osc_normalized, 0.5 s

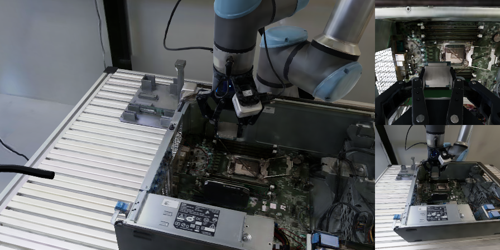R 96 319 137, 0 -6 -100, -100 1 0, 45. Camera 39 921 639, 18 -75 -63, -97 -24 0

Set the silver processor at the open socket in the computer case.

[-0.113, -0.040, -0.155, -0.015, -0.009, 0.000, 0.60]
